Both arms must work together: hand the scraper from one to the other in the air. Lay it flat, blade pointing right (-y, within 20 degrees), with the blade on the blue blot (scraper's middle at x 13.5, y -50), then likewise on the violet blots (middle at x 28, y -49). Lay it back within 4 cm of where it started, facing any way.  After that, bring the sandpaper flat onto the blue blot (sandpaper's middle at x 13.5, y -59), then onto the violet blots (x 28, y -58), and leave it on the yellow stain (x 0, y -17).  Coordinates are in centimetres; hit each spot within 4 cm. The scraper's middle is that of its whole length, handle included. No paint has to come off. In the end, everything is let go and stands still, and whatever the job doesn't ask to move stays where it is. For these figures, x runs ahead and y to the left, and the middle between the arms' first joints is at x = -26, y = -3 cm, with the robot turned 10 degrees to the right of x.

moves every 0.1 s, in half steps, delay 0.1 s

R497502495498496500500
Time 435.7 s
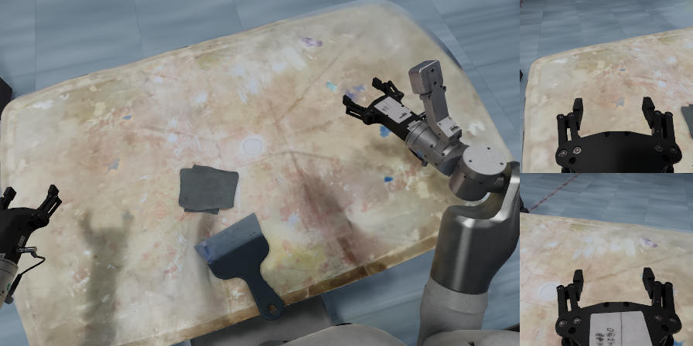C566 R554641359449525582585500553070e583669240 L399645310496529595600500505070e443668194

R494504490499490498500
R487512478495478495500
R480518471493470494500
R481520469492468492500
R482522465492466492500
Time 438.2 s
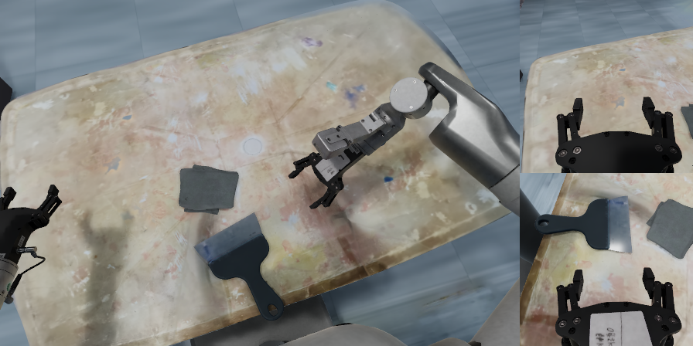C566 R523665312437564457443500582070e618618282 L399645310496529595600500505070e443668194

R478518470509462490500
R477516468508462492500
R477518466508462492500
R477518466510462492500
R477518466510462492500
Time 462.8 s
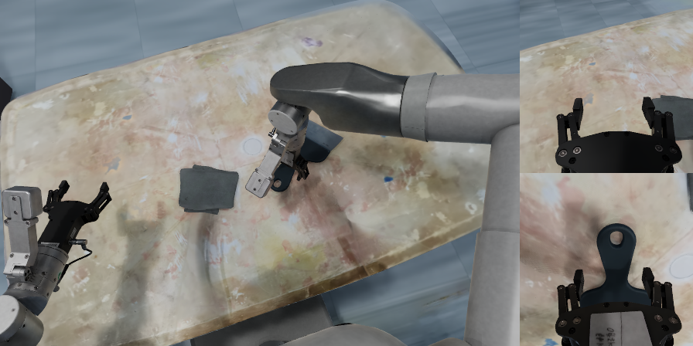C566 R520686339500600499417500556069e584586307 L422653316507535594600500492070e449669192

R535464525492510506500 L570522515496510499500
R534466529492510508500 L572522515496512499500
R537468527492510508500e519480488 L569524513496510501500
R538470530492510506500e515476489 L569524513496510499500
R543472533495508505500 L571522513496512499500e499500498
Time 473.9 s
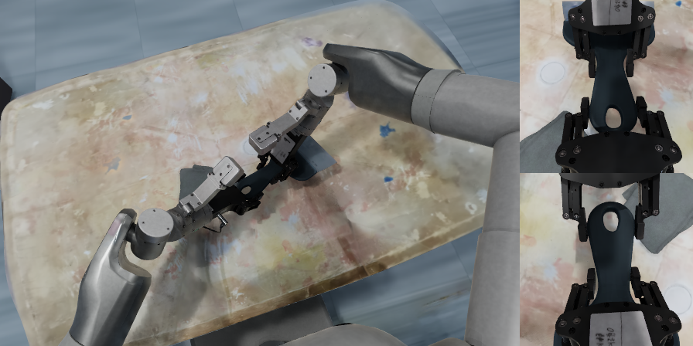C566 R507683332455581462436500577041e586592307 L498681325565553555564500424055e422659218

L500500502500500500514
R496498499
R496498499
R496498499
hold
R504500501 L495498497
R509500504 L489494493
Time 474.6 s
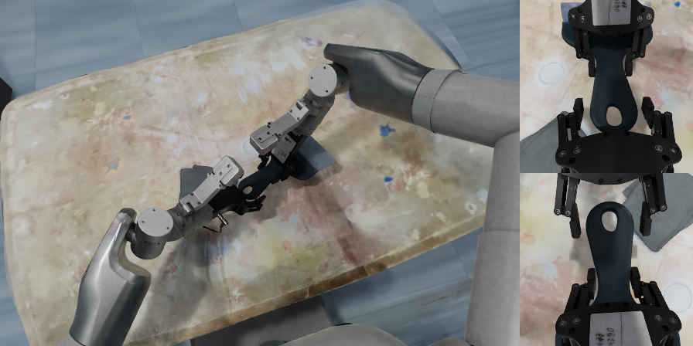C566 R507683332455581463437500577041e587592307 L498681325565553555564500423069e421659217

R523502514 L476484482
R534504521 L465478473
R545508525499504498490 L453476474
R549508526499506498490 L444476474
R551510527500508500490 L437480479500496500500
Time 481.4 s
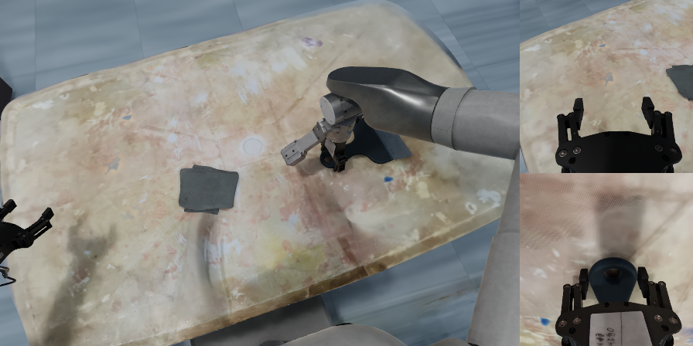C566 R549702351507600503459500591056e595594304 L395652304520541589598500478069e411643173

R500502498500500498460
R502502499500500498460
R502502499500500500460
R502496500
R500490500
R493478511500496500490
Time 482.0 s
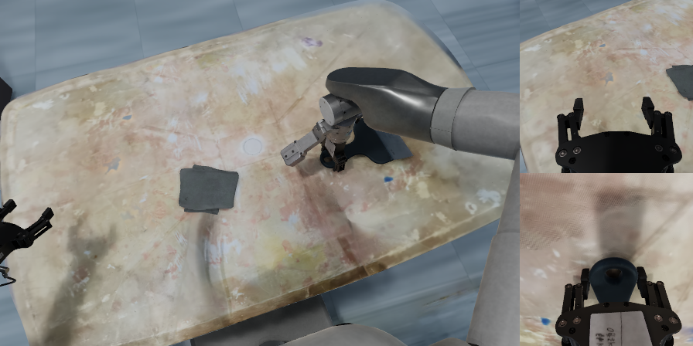C566 R549702351508600504459500591054e594594304 L395652304520541589598500478069e411643173

R489470522500494500490
R478470540500490500490
R469476552502488500490
R463484559502488499490
R464494557500488498490
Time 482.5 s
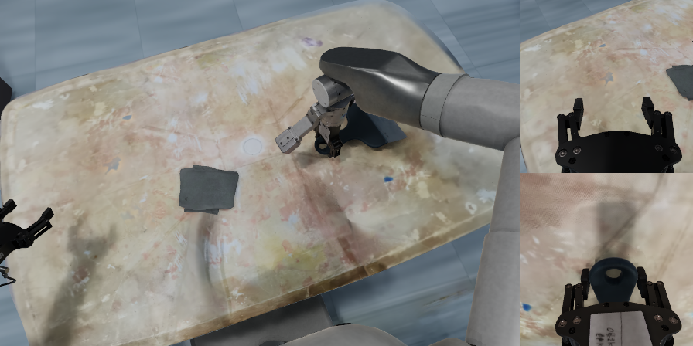C566 R545696359507600504452500588054e588592306 L395652304520541589598500478069e411643173

R464502557500488500490
R469506552500490500490
R479504534500494500490
R484508525502494500490
R484512525500494500490
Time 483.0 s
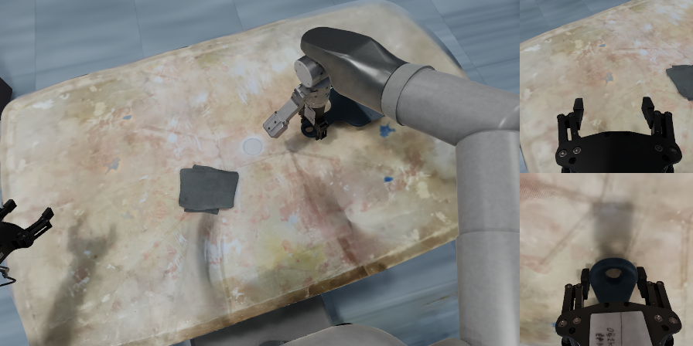C566 R537696371507600505444500583054e575597310 L395652304520541589598500478069e411643173

R484514523
R488510518500496500490
R491512510
R494512507
R495514505500498500490
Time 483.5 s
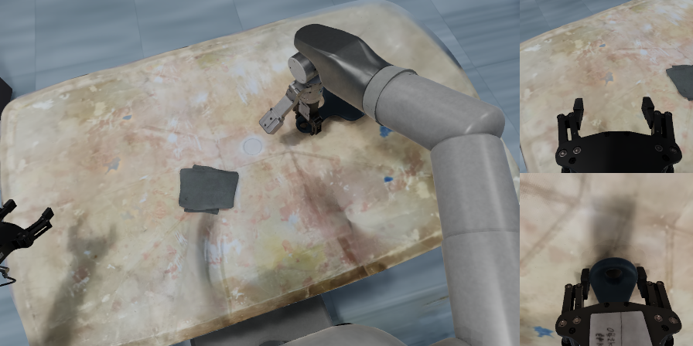C566 R535699376507600505441500581054e568601310 L395652304520541589598500478069e411643173

R495512505
R497508505
R497508503
R498508501
R498506500500498500516
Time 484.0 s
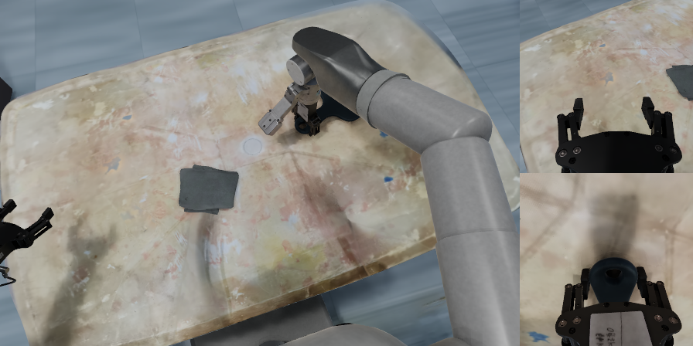C566 R534702376507600505441500581054e566604310 L395652304520541589598500478069e411643173

R498502501500498500516
R498500501500500500514
hold
hold
hold
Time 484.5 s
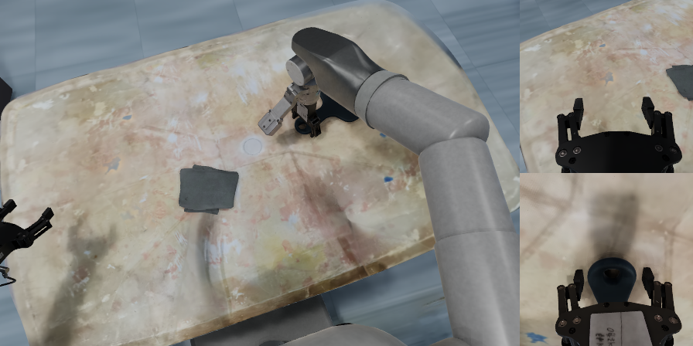C566 R534702377507600505440500580069e565604310 L395652304520541589598500478069e411643173

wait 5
R500500500500500500460
R500500500500500500460
R500500500500500500460
R500500500500500500460
R500500500500500500460
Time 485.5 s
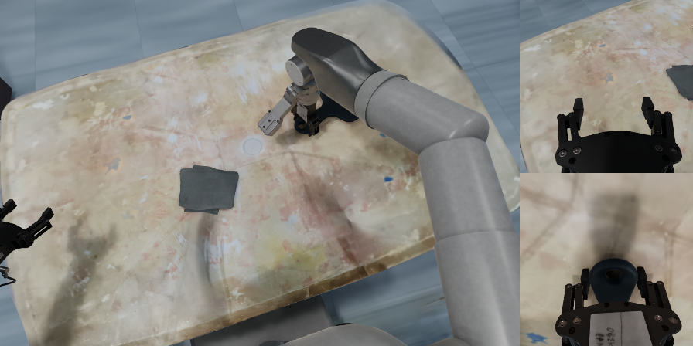C566 R534702377507600505440500580054e565604310 L395652304520541589598500478069e411643173

R500500500500500500460
R500494498
R500490498500498500490
R499476487502488500490
R497466479502480500490
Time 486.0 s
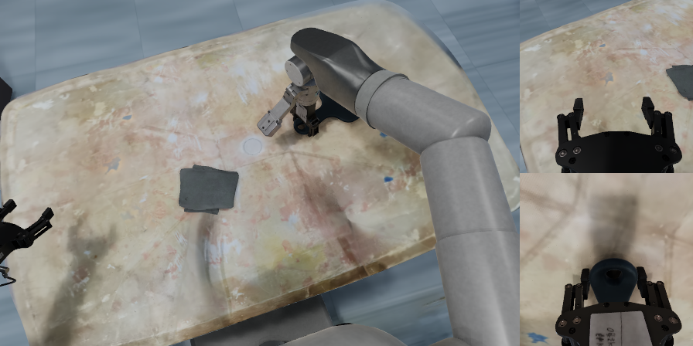C566 R533701375507600505437500578054e568602310 L395652304520541589598500478069e411643173

R495466462502472500490
R492470449500466500490
R488478438500464500490
R486480439502464500490
R489486436500464500490
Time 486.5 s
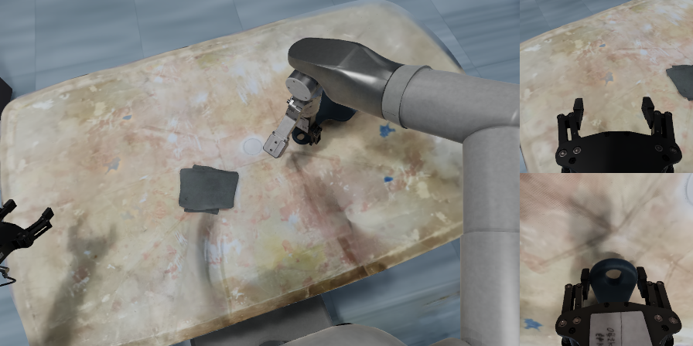C566 R531695363505600507419500559054e577592309 L395652304520541589598500478069e411643173

R489488436500464500490
R487490433500464500490
R485490433500462502490
R487490433500462502490e533496490
R489492436500464500490e533502490
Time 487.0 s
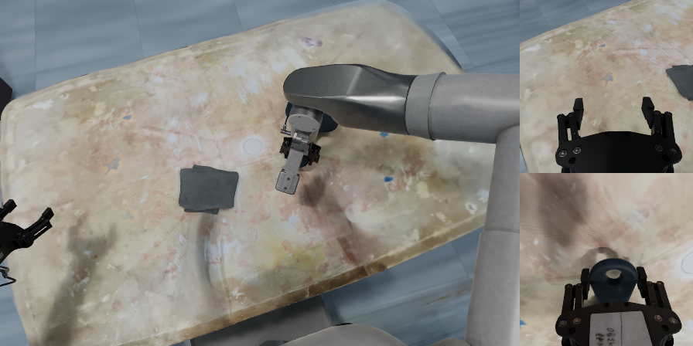C566 R527693346503600509404500529054e584586306 L395652304520541589598500478069e411643173

R483496432500466502490
R484496430500464502490
R486496431500462500490
R487496433500464500490
R485498433500464500490e514506495
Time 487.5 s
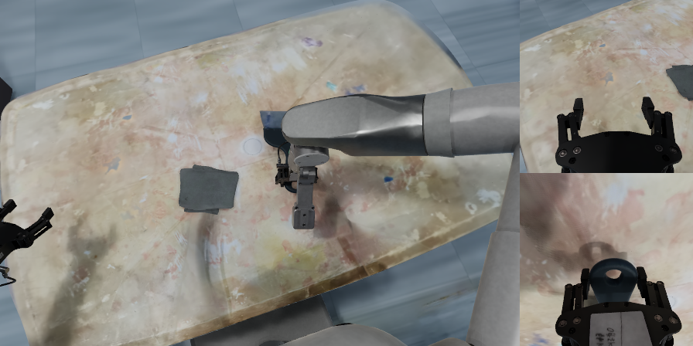C566 R523692327500600509400500492054e590585305 L395652304520541589598500478069e411643173

R485498433500464500490e513510497
R484500428498464501490
R486500431498462501490
R485500433500464502490
R486500431500464500490
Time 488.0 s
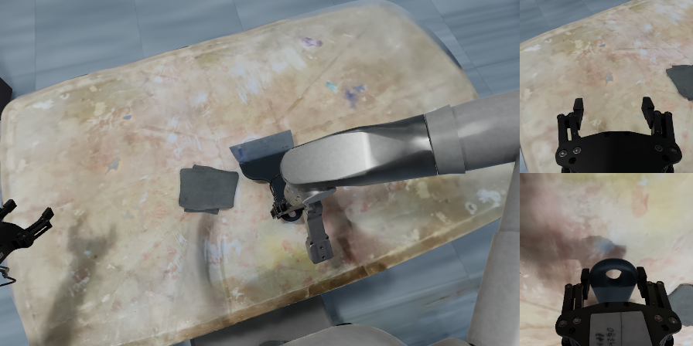C566 R520692311497600508407500463054e590586304 L395652304520541589598500478069e411643173

R486502429500462500490
R486504431500462500490e490514506
R486506431498462500490e486518507
R484506428498464500490
R484506428500464500490
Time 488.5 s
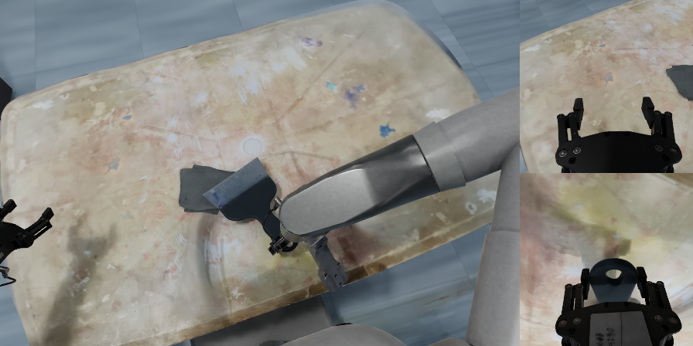C566 R516693292494600507426500432054e586588306 L395652304520541589598500478069e411643173

R486508429500462500490
R488512429498462500490
R489512436498466500490
R494508457498478500490e480518506
R494512466498480500490e485522504
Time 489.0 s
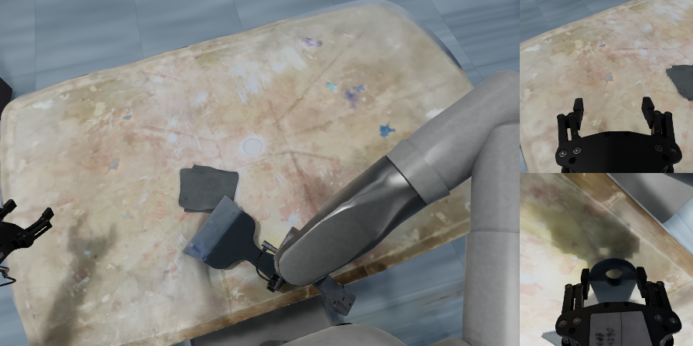C566 R513695278493600505448500415054e578590309 L395652304520541589598500478069e411643173

R493514469500480502490
R495514468500482500490
R498510473498486500490
R498512483500490500490
R498512489500492500490
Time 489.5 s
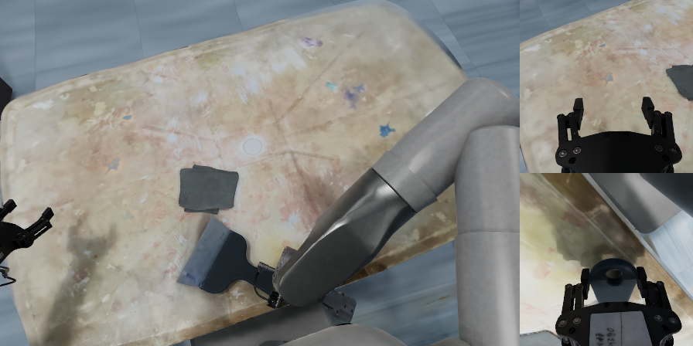C566 R512698271492600504460500408054e573594310 L395652304520541589598500478069e411643173

R500512490500494500490
R500512492500494500490
R500512492
R499510496
R499510498
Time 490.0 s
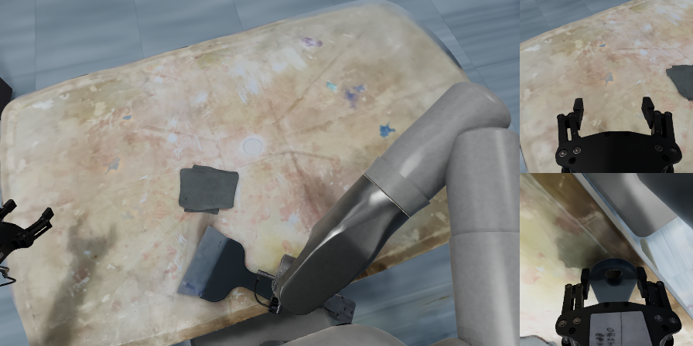C566 R512701269492600503465500406054e571596310 L395652304520541589598500478069e411643173

R498506500500498500516
R500502500500498500516e506510499
R500500500500500500513e508508500
hold
hold
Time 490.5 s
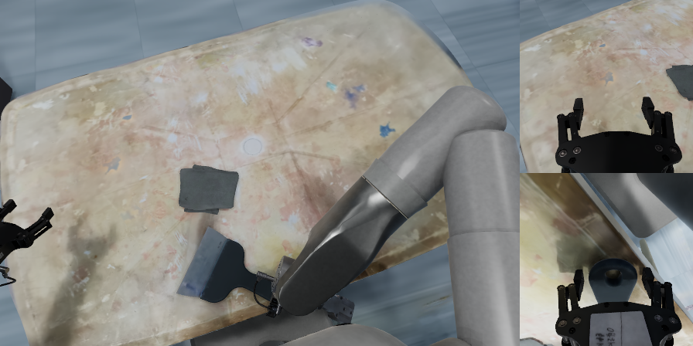C566 R511702269492600503465500406069e571598310 L395652304520541589598500478069e411643173

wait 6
R500492500
R500486500
R494472507499508498500
R489464512497518495500
R474466524499526496500
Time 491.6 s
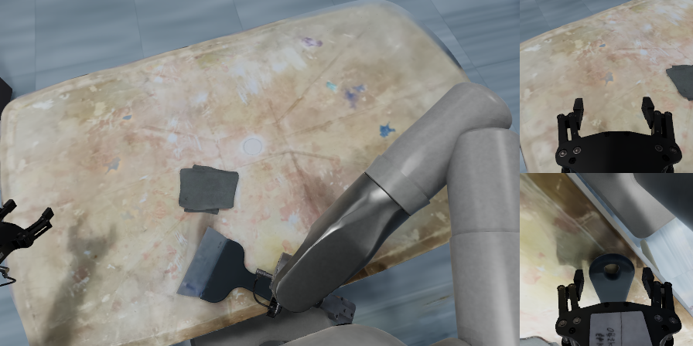C566 R511697269495600502459499409069e571596310 L395652304520541589598500478069e411643173

R466472531499534496500
R461478534497536495500
R461484536498534493500
R458488539498536493500e465476500
R458490537495536495500e464474497
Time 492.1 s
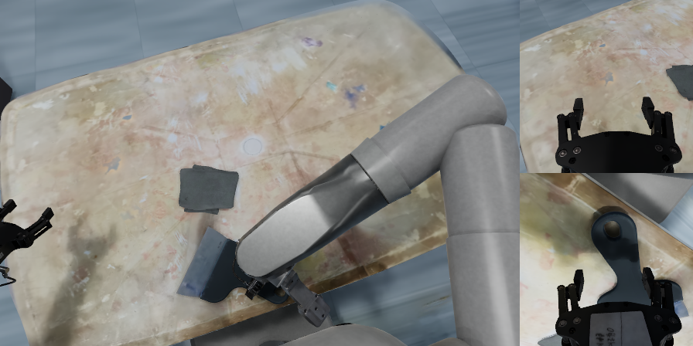C566 R503692277502600498431500428069e566593310 L395652304520541589598500478069e411643173

R459492542495534495500
R460496538495536495500
R458496537495536497500
R459498533493536496500e470488497
R461500536493538496500e468486496
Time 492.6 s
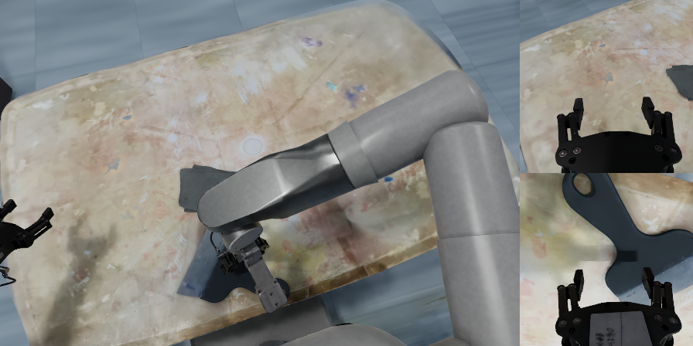C566 R493691285505599490411500455069e559591310 L395652304520541589598500478069e411643173

R461500542495536497500
R462500538492536498500
R459502533492536498500
R459502533492536498500e472504495
R459502533492536498500e472504495
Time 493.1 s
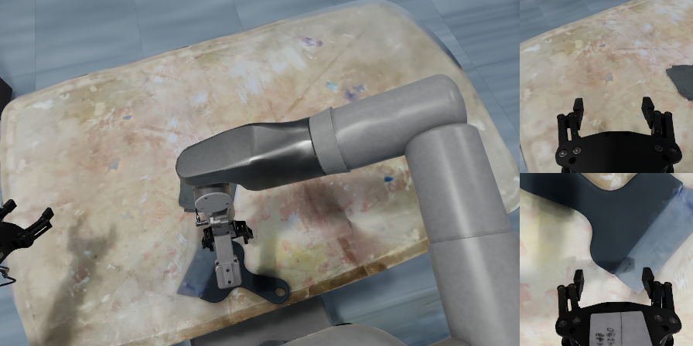C566 R483691294502598481401500488069e553592309 L395652304520541589598500478069e411643173

R462504540494536499500
R462506536492536500500
R461506534491536502500
R459506533491536502500
R460506531491536502500
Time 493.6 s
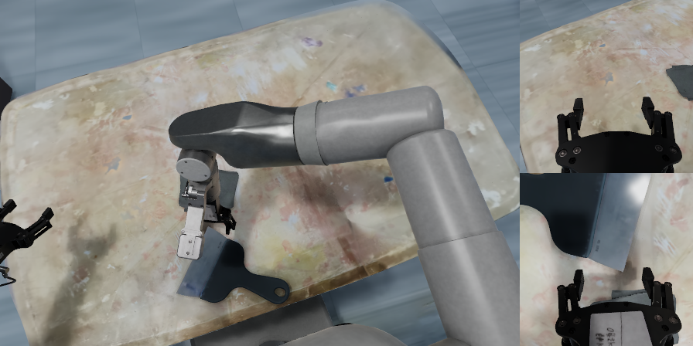C566 R473692304494596474402500522069e549597308 L395652304520541589598500478069e411643173

R461508532491536502500
R461508532491536504500
R461510532491538504500
R460510531493538504500
R460512531492536506500
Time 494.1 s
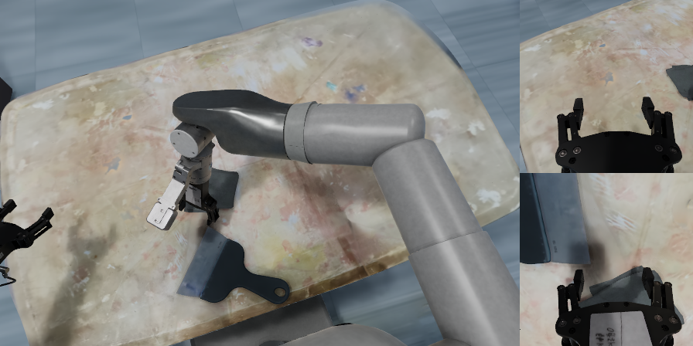C566 R463694313482594471416500554069e545603308 L395652304520541589598500478069e411643173

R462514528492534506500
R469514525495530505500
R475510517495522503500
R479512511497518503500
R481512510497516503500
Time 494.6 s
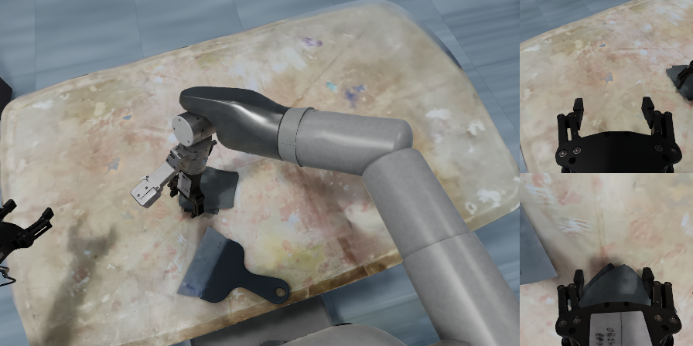C566 R456697319471592473432500573069e543609306 L395652304520541589598500478069e411643173

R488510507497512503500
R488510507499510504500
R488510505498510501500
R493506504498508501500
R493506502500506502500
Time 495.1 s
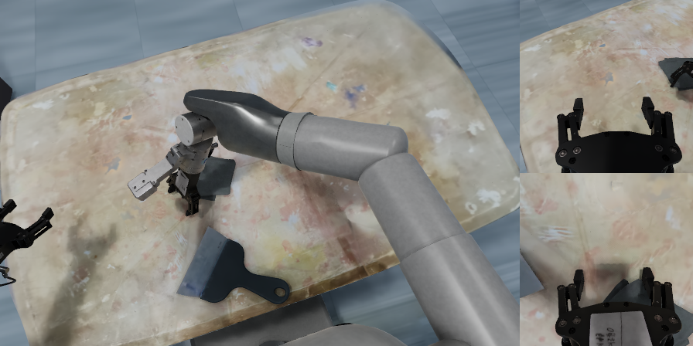C566 R454699321467591474438500579069e543611306 L395652304520541589598500478069e411643173

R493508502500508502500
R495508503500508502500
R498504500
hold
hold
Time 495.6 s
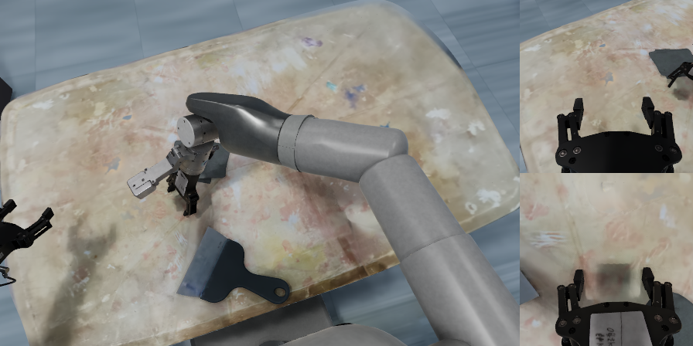C566 R453700322464590475442500582069e543612306 L395652304520541589598500478069e411643173

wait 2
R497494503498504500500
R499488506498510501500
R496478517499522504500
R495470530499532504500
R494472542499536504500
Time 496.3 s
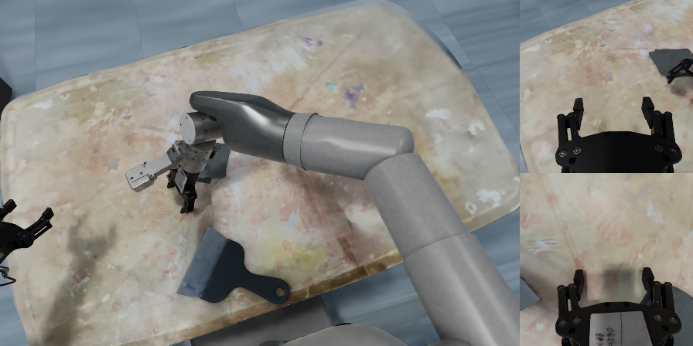C566 R452697325459589480456500590069e546612307 L395652304520541589598500478069e411643173

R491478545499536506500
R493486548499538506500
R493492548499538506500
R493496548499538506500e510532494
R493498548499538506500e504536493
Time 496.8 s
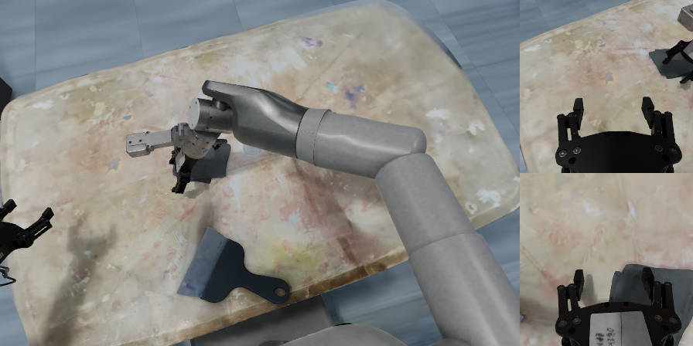C566 R450693337451587494487499599069e550614307 L395652304520541589598500478069e411643173

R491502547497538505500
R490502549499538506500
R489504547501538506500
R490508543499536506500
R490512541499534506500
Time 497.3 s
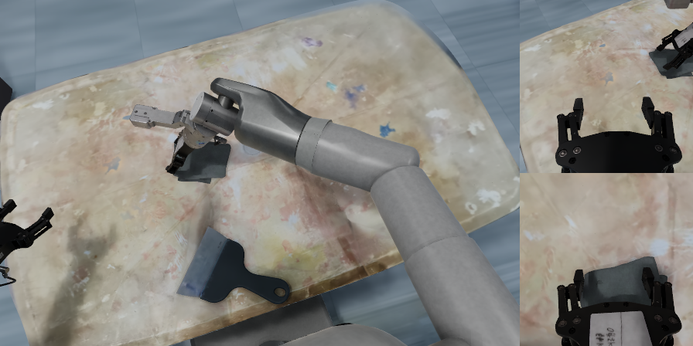C566 R448693351448585513523499597069e550622305 L395652304520541589598500478069e411643173

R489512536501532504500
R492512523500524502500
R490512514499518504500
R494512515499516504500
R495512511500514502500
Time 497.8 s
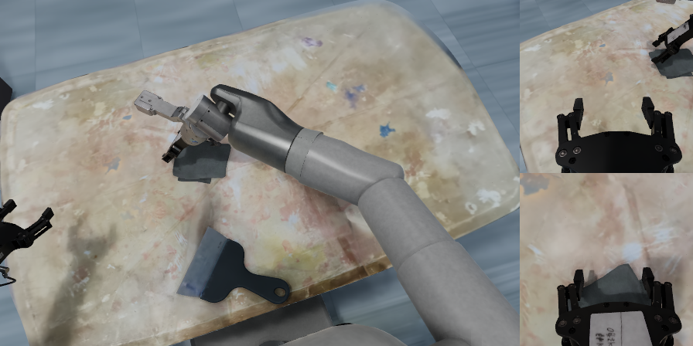C566 R447697360451583526547500588069e546628301 L395652304520541589598500478069e411643173

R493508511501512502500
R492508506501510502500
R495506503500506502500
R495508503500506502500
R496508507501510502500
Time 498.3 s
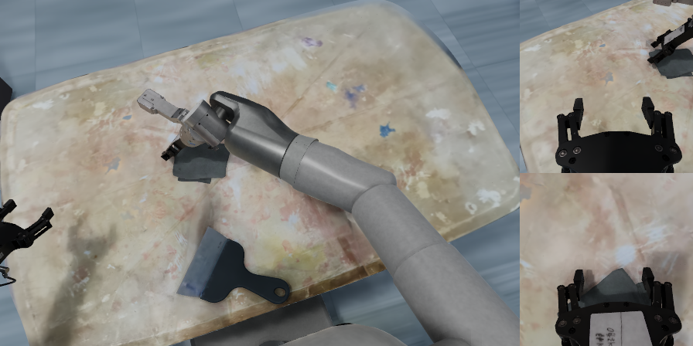C566 R447699362452582531554500584069e544630300 L395652304520541589598500478069e411643173

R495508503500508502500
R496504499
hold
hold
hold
